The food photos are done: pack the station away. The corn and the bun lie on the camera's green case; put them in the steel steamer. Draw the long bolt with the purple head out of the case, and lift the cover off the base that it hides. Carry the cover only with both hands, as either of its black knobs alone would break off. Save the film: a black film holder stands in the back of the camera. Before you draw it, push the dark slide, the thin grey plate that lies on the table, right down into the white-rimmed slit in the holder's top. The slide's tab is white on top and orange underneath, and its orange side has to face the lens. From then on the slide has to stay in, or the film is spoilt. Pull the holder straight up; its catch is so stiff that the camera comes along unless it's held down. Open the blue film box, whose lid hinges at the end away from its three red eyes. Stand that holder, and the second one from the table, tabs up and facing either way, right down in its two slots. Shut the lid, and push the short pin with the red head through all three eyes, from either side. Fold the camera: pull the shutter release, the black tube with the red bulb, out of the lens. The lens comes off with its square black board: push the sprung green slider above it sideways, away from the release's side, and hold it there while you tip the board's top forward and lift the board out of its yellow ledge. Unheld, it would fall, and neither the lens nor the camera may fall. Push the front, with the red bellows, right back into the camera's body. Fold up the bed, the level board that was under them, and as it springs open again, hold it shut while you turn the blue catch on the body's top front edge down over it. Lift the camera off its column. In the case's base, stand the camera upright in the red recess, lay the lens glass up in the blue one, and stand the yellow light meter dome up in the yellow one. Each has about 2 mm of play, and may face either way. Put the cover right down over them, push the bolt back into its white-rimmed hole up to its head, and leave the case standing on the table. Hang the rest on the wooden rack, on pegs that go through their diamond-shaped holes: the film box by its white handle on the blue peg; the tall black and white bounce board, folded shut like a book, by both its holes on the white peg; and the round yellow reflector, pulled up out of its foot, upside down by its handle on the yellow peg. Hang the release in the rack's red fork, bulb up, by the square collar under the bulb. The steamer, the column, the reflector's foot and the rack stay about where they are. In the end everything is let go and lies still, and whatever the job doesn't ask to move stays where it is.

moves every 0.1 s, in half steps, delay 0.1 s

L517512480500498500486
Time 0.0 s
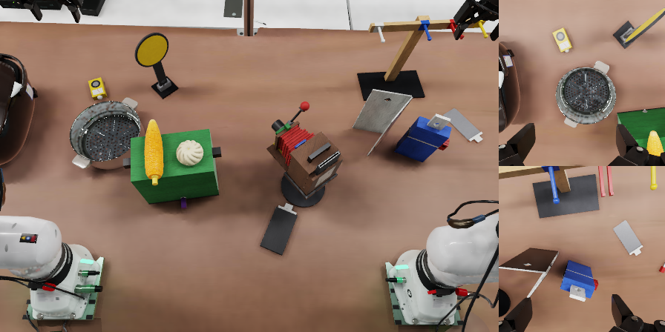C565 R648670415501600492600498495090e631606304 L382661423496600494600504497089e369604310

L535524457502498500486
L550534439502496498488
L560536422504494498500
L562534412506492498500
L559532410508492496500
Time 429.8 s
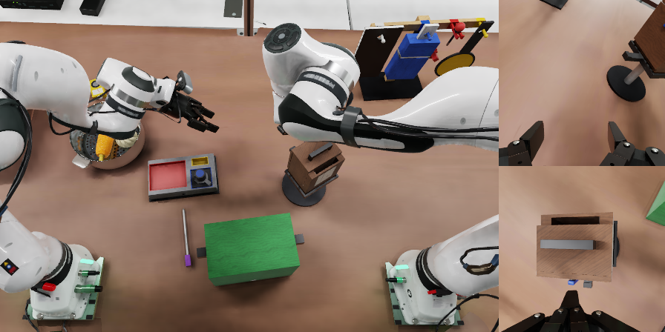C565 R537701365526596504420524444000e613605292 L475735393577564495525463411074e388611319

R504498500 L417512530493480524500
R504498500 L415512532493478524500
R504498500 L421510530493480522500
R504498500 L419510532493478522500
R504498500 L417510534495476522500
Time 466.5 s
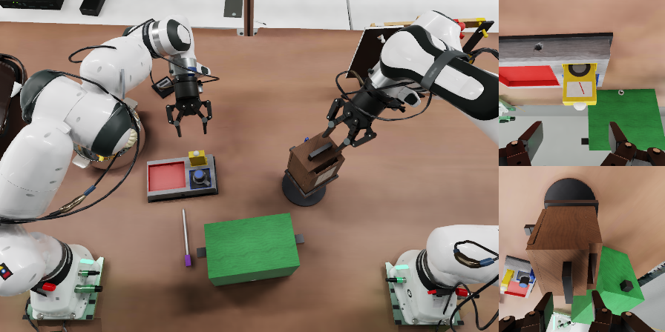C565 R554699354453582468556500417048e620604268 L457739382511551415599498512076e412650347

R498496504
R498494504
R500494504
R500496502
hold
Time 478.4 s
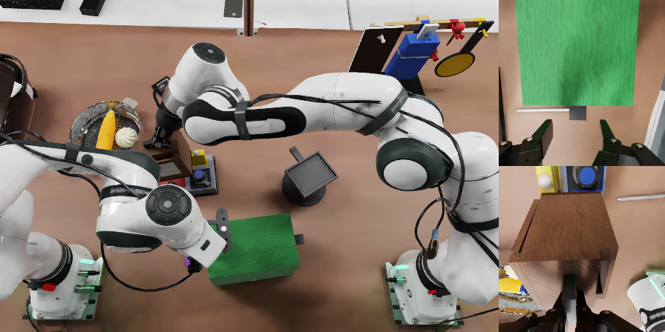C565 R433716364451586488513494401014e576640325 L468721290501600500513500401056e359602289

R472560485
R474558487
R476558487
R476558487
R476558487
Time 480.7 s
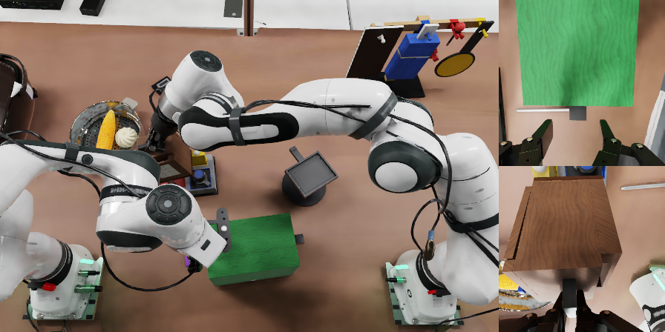C565 R429718363448584489512494401014e574644325 L468721290501600500513500401056e359601289

R496450484493498526490
R497452474491496530490
R499456468489496532490
R501468466489496530490
R501476466491498530490
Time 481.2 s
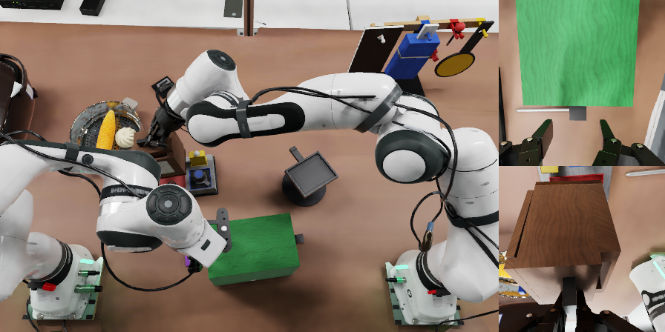C565 R428717366437577486512492401014e577643329 L468721290501600500513500401056e359601289

R501490468493498524490
R497498468495498518490
R491500470496498512490
R487486472496500512490
R483478474496500512490
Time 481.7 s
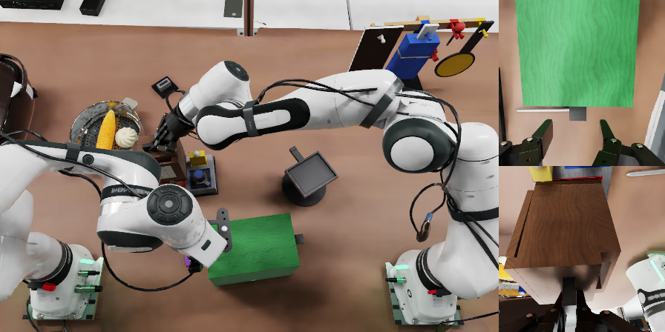C565 R431722365432572484514490401014e581644333 L468721290501600500513500401056e359601289

R483474474496500512490
R483474474496498512490
R483478476496498512490
R483480476496500512490
R483478476496500510490
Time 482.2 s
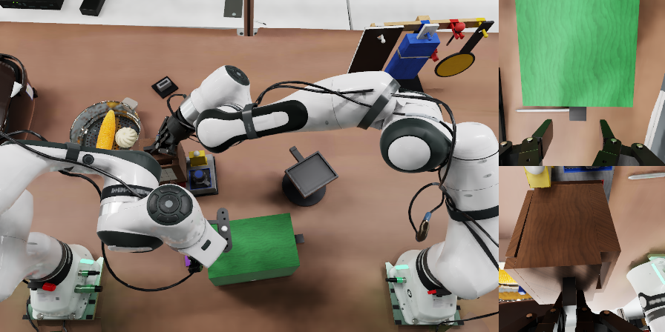C565 R430726364432572483514490401014e580645333 L468721290501600500513500401056e359601289

R483472476498500510490
R483466476498500510490
R483464476498500510490
R483464476498498510490
R483464476498498510490
R485468478498500510490
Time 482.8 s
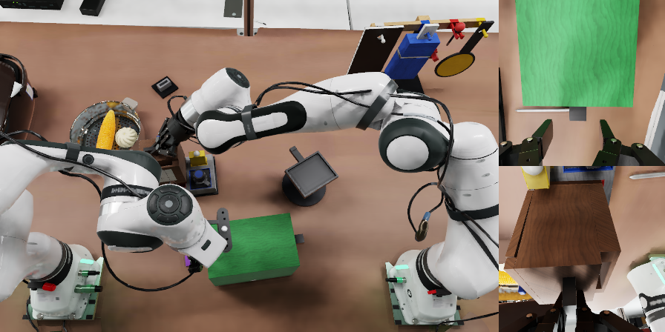C565 R430726364431571483514490401014e580646334 L468721290501600500513500401056e359601289

R492476484498500506490
R500486492
R508494500
R510498504
R510498504
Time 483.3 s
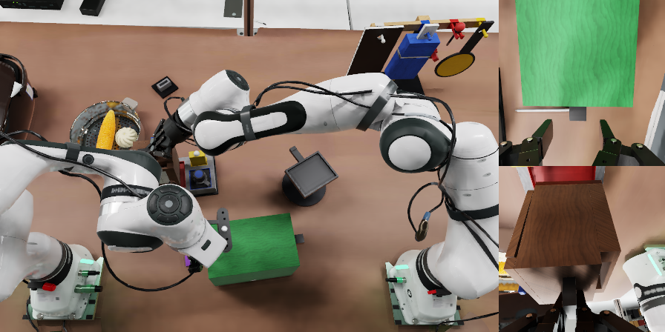C565 R427723361428568483514490402014e580645333 L468721290501600500513500401056e359601289

R506498500
R502496496
R500498494
R498498496
hold
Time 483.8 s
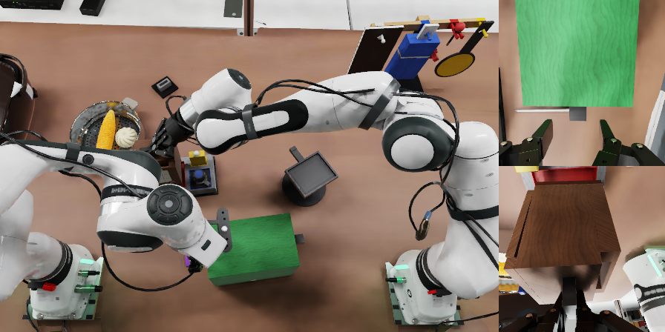C565 R429722361429568483514490402014e581644333 L468721290501600500513500401056e359601289

hold
hold
R500506500500500492490
R502512500502498486490
R500514502502500486490
R494512506502502490490
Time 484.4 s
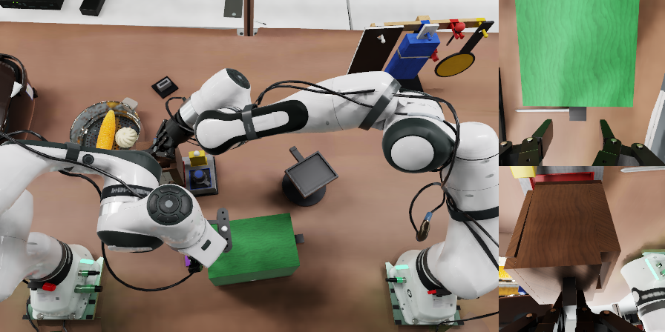C565 R430724360431570481516489402014e581644333 L468721290501600500513500401056e359601289

R490512510502502494490
R490518510
R490522512
R490524512
R488520510
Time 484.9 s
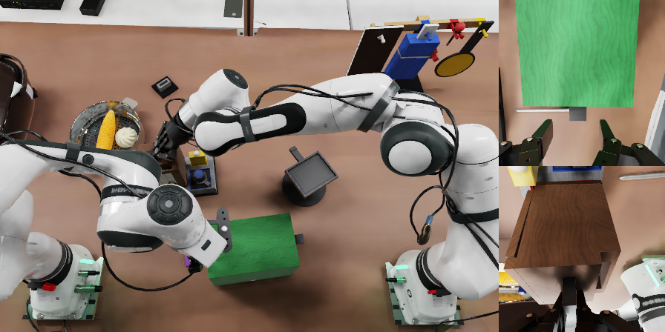C565 R430726360433572482515490402014e580643331 L468721290501600500513500401056e359601289

R486518508
R486514506
R486514506
R486512508
R486512508
R478512515
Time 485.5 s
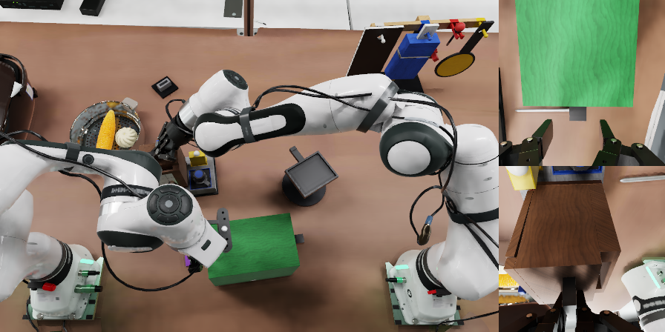C565 R431727360434573482515489402014e579644331 L468721290501600500513500401056e359601289

R471510521
R469508523
R469508525
R477504519
R484504514
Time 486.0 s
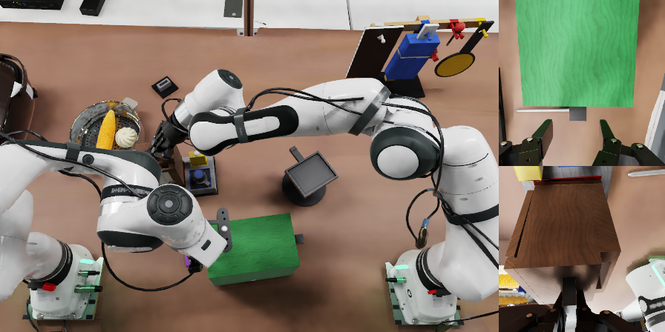C565 R427729363433573482515489402014e576648331 L468721290501600500513500401056e359601289

R496506504504500504490
R502512498510500508490
R510518492512500512490
R518522487514500514490
R524522487512500512490
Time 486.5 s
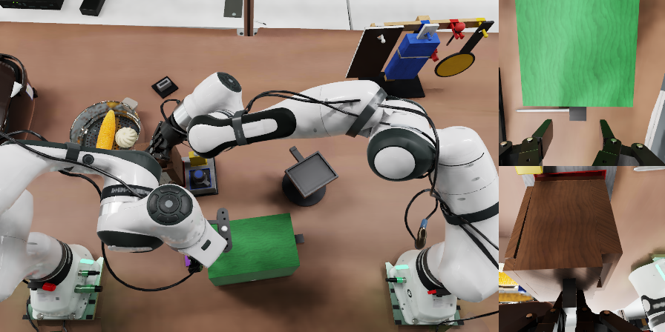C565 R425729362431571484514492401014e575649331 L468721290501600500513500401056e359601289

R532526489510498506490
R534526489506498504490
R534524487
R532528489
R530532491
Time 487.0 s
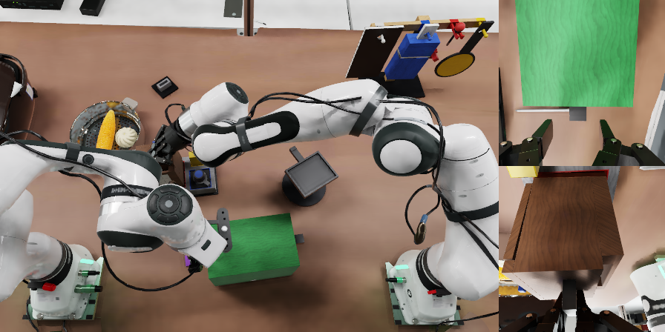C565 R426730361428568487514496401014e577648333 L468721290501600500513500401056e359601289

R528528491
R526526491
R526526491
R526526491
R526526491
R526526491
R526524491
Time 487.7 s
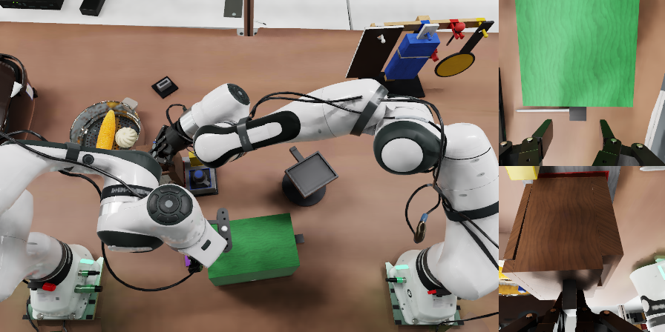C565 R427731361427567487514497401014e578648333 L468721290501600500513500401056e359601289

R524524493
R518522493
R512520494
R508518494
R506518496
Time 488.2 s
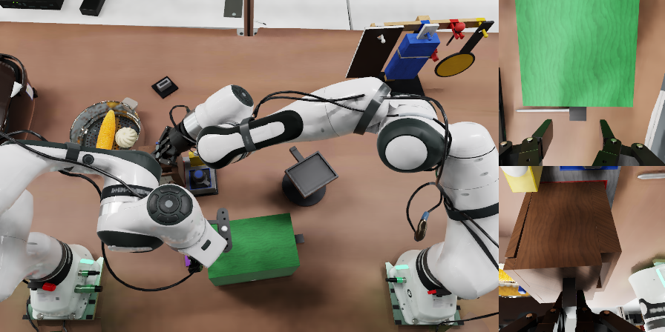C565 R429732361427568488514497401014e579647334 L468721290501600500513500401056e359601289

R506516496
R504506498
R502496500500500500490
R502496500
R502496500
R502496498500500500535
R502496498500500500535
R500496498500500500535
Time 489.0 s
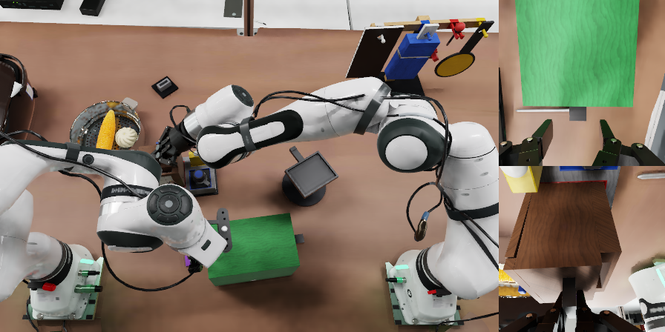C565 R429731361427568488514497401019e579647334 L468721290501600500513500401056e359601289

R502498496500498500524
R502504496500498498512
R502506494
R502508494
R502506496
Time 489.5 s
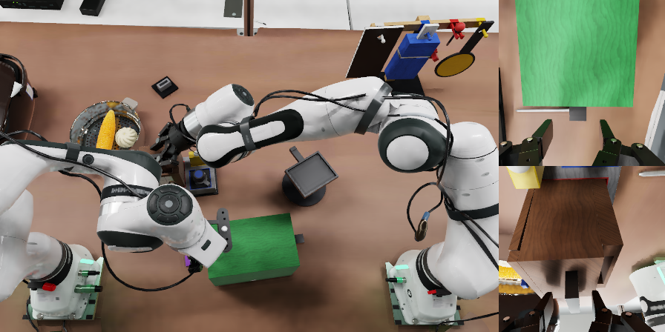C565 R429730361427567488514498401048e580646334 L468721290501600500513500401056e359601289

R502504498
hold
hold
hold
hold
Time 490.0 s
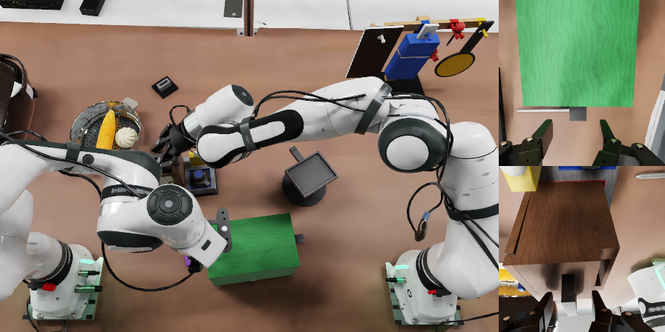C565 R429731360428568487515497401048e580646333 L468721290501600500513500401056e359601289

hold
R516474504
R532450505
R550430507
R564420502
R578430486502500494508
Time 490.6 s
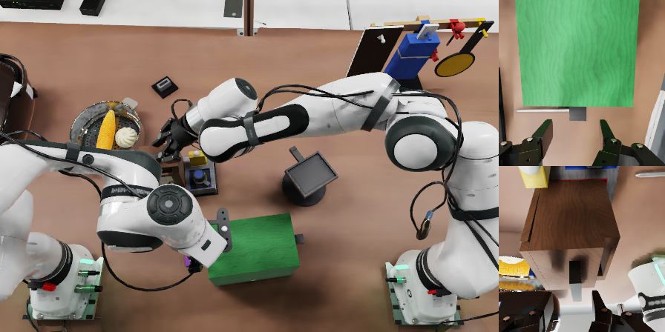C565 R432724363427567488514497401048e583641332 L468721290501600500513500401056e359601289

R587442470502500488508
R585458460504500484508
R589472449501500482500
R592482445501502480500
R596490445501504480500
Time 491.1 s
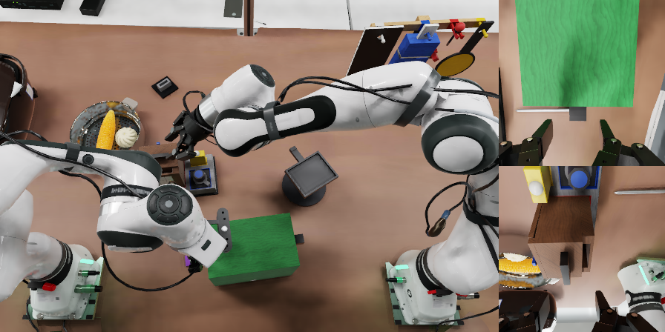C565 R445714358432572488516498401056e592627326 L468721290501600500513500401056e359601289

R579494458502504484500
R579496458502504488500
R581498454502504488500
R587498448502504488500
R571498458502502490500
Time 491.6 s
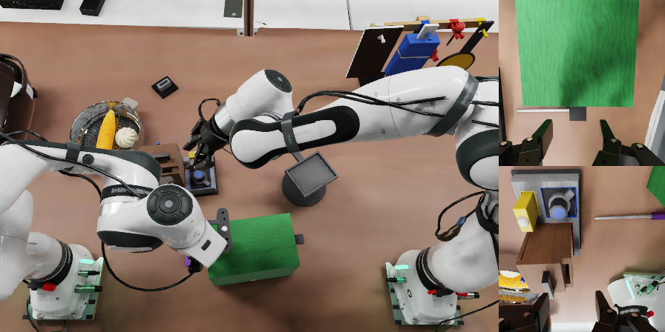C565 R459713350439578489515498401056e599617315 L468721290501600500513500401056e359601289

R575496456504502492500
R577494454504500492500
R585496450504500490500
R571496460506500492500
R573494460506500492500
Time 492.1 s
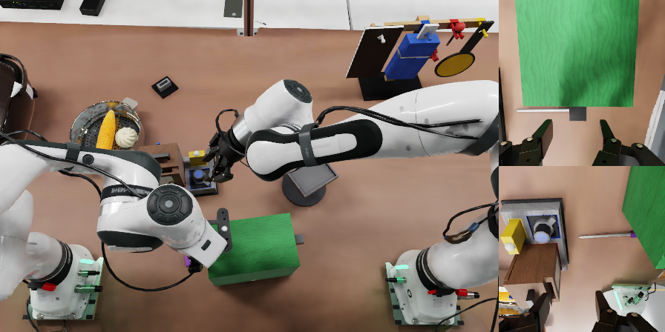C565 R472713341443581489514496401056e605610304 L468721290501600500513500401056e359601289

R577494456506500490500
R585494452506500490500
R567492464508500492500
R571492464510500492500
R575492460508500492500
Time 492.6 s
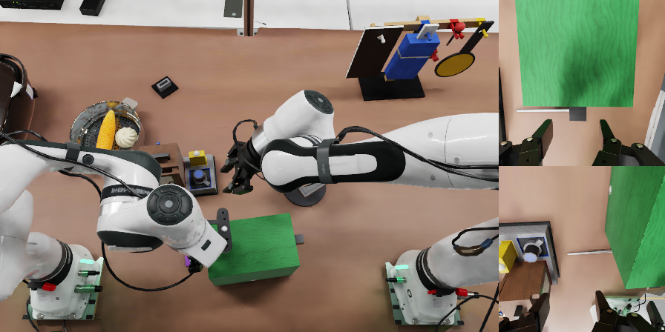C565 R485713333447584489514496401056e611605287 L468721290501600500513500401056e359601289

R583494452508500490500
R567492464508500492500
R569490462508500492500
R573490458508500492500
R581492452508500492500e547522377
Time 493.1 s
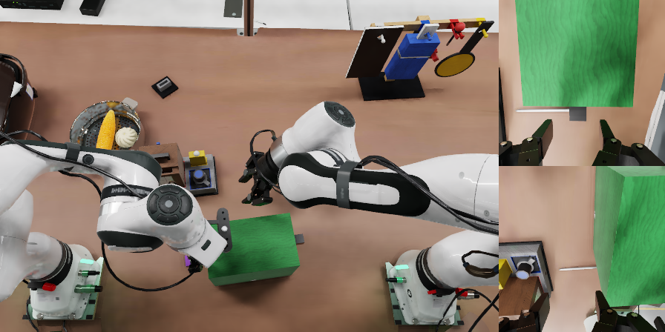C565 R498714326452587490513496401056e616605269 L468721290501600500513500401056e359601289

R565492460508500494500
R569492460508500494500
R573492456508500492500
R581492452506500490500
R565490460506500494500
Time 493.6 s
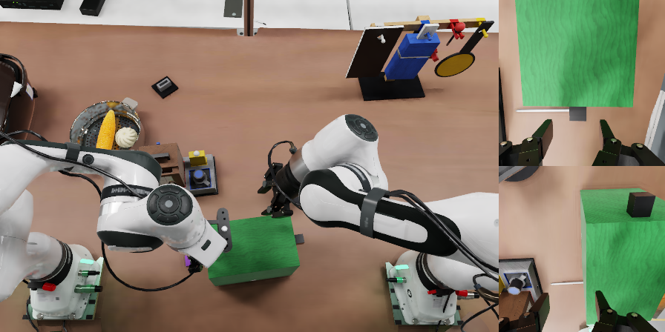C565 R510714318457590491514497401056e623608252 L468721290501600500513500401056e359601289

R567490458506502492500
R573492456506504492500
R581494450506504490500
R567494462506504492500
R573496462508504486500
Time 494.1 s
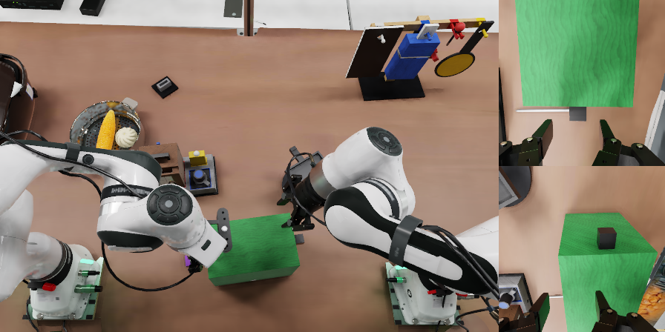C565 R523714309461592492515497401056e633615239 L468721290501600500513500401056e359601289

R575498462509504482500
R577500464509504480500
R571498470509504482500
R554498482510502486500
R538510493510502488500e523532471
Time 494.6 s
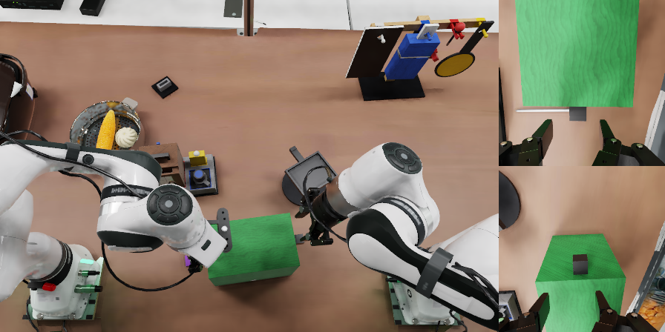C565 R534714301468594493514497401056e642623228 L468721290501600500513500401056e359601289

R524520497508502490500e508518484
R518528499508502490500
R512528500506504490500
R506524502506504494500
R502522502506504496500
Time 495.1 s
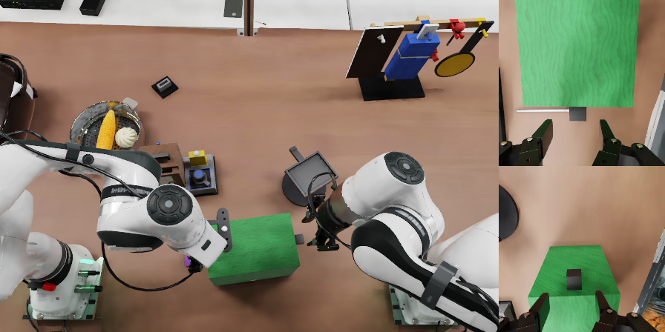C565 R538717299472596494514498401056e645627225 L468721290501600500513500401056e359601289

R498520502506504496500
R496520502506504496500
R494518502504504498500
R494512502
R492510504e492498500
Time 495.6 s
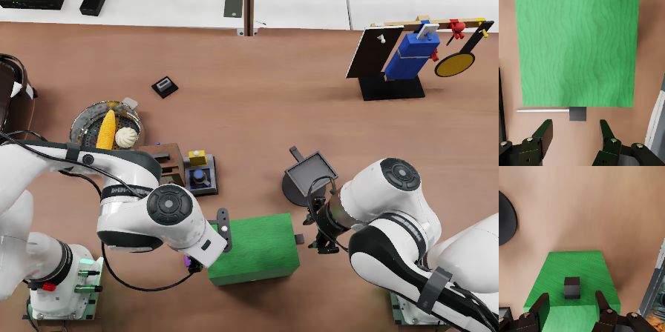C565 R539721299474596495514499401056e644627225 L468721290501600500513500401056e359601289

R492506504e492498500
R492506506
R494504508
R494502508
R494502506
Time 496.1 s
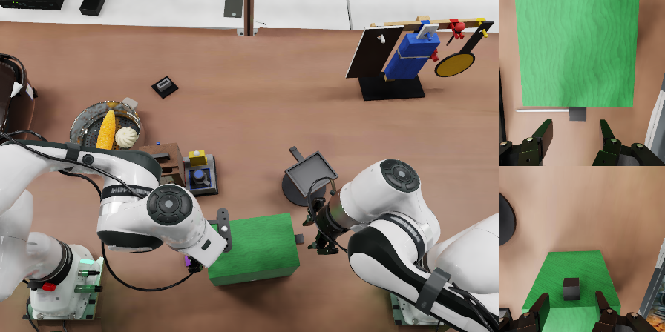C565 R539721299474596495514499401056e644627224 L468721290501600500513500401056e359601289

R494502504
R496500502
R496500500
R496498498
R496500498
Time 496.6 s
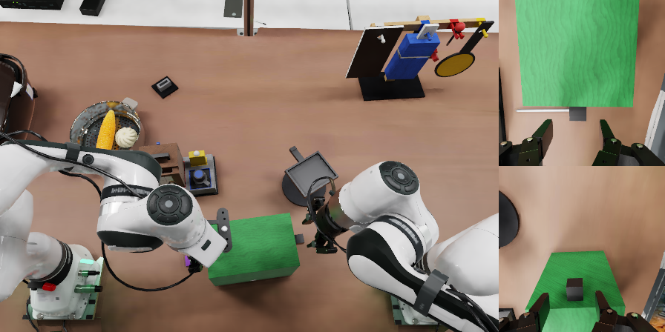C565 R538722300474597497512501401056e644627224 L468721290501600500513500401056e359601289

R496500498
R496500498
R496500498
R496498498
R496498498
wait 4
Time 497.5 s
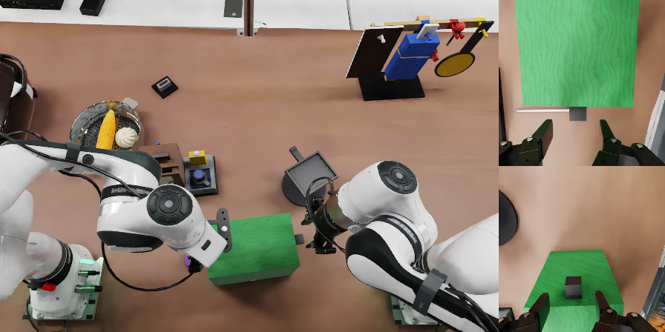C565 R538722299474597497513500401056e643627225 L468721290501600500513500401056e359601289

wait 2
R498514500 L500516500
R494530500 L500532500500502502500
R492542498 L500544500
R492548496 L502550502
R494542498 L506546502
R496536500 L510544502
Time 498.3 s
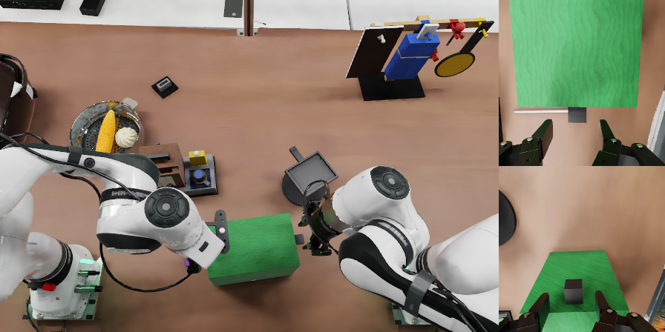C565 R536726299475597498512501401056e640625226 L467725290501600500513500401056e360601289

R498530500e480494503 L510540502
R498526500e482498499 L510536502
R498524502 L510534502
R498520502 L510530502
R498518502 L510530502
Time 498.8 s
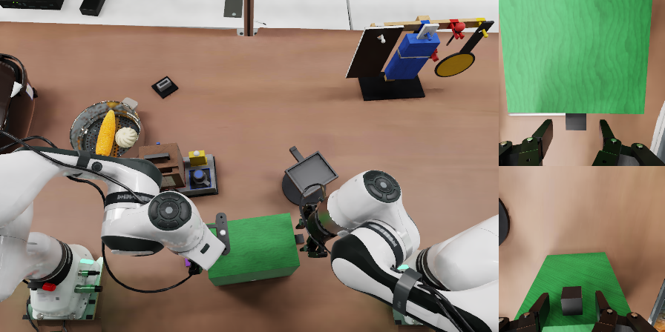C565 R535731299475597497511500401056e637623228 L467730290501600500513500401056e363601289

R498518500 L508532502
R498514500 L508526502
R500510502 L508522502
R500506502 L508518502
R500504502 L508516502
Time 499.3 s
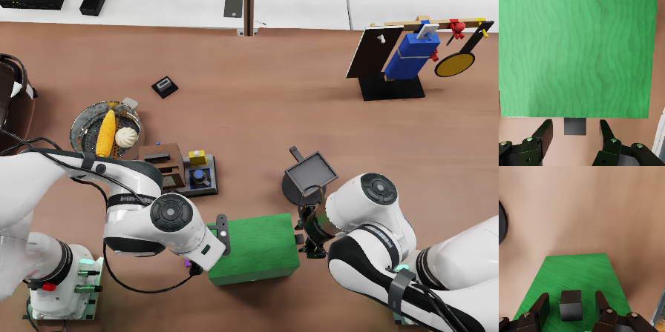C565 R535733299475597497511500401056e635622229 L467732290501600500513500401056e365601289

L508514502
L508512502
R502504502502496502460 L508508502500502502460
R504504502502498500460 L510502502500502502460
R504504502502500500460 L510498504500502500460
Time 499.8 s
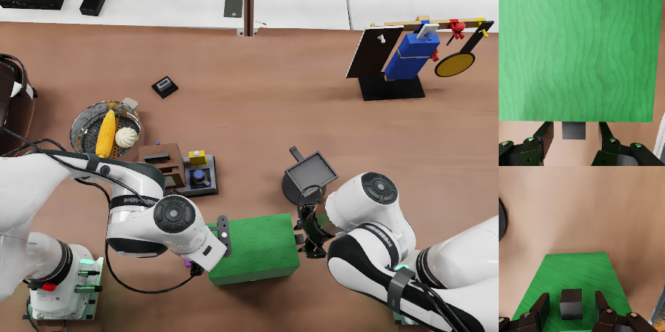C565 R534733299474597497513500401048e635622229 L467734290500600500512500401046e367601289

R504504502500500500461 L506496502500500500462
R504502502500500500475 L502496502500500500475
R504502502500500500475 L502496502500500500475
R504502502500500500475 L502496502500500500475
R504502502 L502496502
R504502502 L502496502
R504502502 L502496502
R504502502 L502496502
R504502502 L502496502
R504502502 L502496502
R504502502 L502496502
R504502502 L502496502
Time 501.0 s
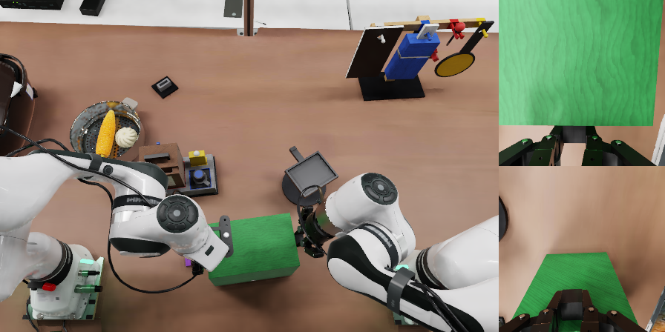C565 R534733299474597497513500401026e635622229 L468734290500600500512500401025e368601289

R504502502 L502496502
R504502502
R504502500
R504502500
R504476500 L500470500
R502450500500500502490 L500440502500500500490
R498408502 L496402504
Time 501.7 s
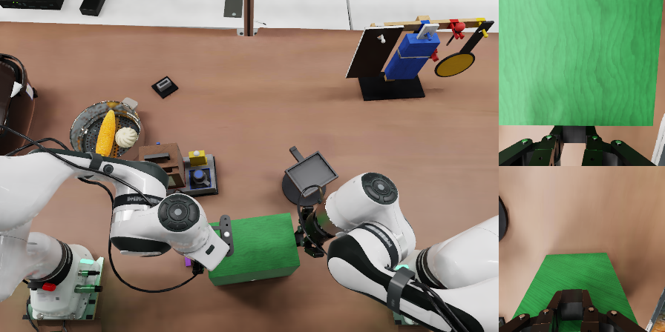C565 R534733299474597497513500401026e635622229 L468733290499600500512500401025e367601289

R494370502 L492370506
R488342502 L484350506
R484330498 L480344507500502494490
R482328497 L480346507500502494490
R484332498 L482352507500502494490
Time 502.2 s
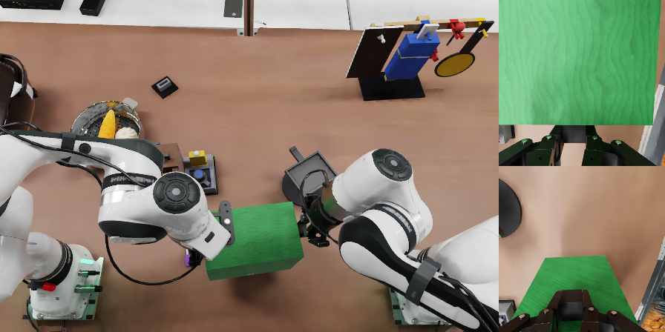C565 R534715302473596495514498401026e639625226 L467712292496600500512500401025e357602289

R484336506 L480360515500502494490
R482340515 L479366521
R469368531504502496490 L467396539e440514484
R457394547504504496490 L453424553e438516484
R455426547502504494490 L453454551
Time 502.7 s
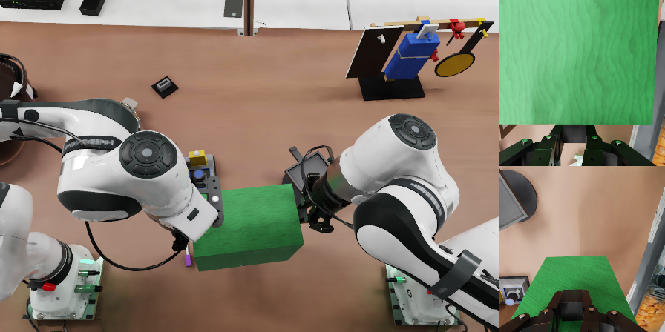C565 R530690305471596496514500401026e637625226 L463687296497600499511500401025e346604288

R445450554500502494490 L444478556
R440466560500502494490 L438494560
R442474558 L440502556
R436478562 L434508562
R432476566 L430508564504498496490
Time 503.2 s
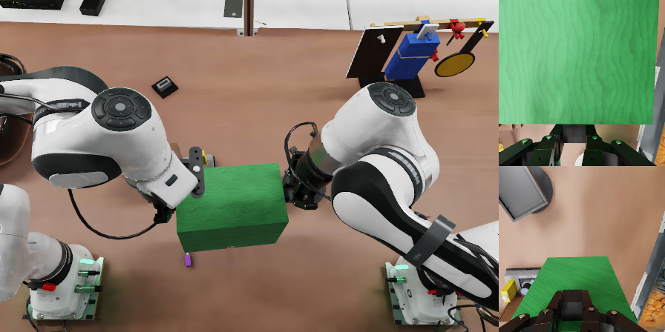C565 R521686315472596497512500401026e627618234 L455681307497600498510498401025e339606287

R436474558 L436508556504498496490
R432474562 L432508558504498496490
R430474564 L430508560506498496490
R436474556 L435510554506498496490
R432474558 L432510556504498496490
